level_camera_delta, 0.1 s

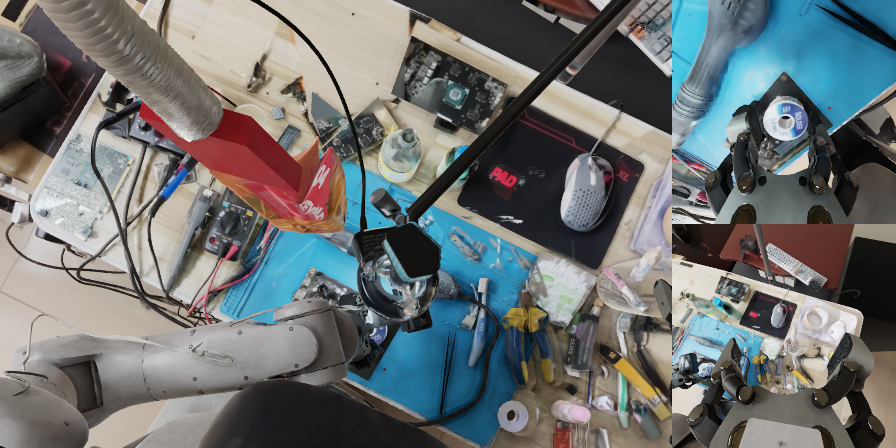R 430 824 60, 11 58 81, 99 1 -14, 121. L 53 1124 20, 35 93 10, 25 1 -97, 61. Camera 1153, 0 99 16, 100 0 0

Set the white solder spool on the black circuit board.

L500500500500500500491
